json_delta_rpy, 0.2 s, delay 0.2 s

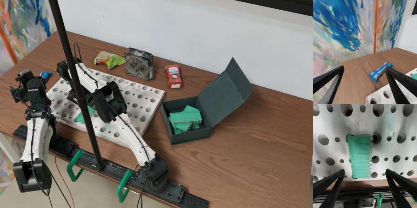R 204 193 94, 11 -6 -99, 0 -100 6, 90. L 121 445 207, 36 93 -6, 93 -36 -6, 91. Camera -445 -429 1050, 61 26 -75, 40 -92 1

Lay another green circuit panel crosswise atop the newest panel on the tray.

{"right": {"position": {"x": 2.4, "y": -9.8, "z": -1.2}, "rotation": {"roll": -0.4, "pitch": 0.1, "yaw": -1.2}}}
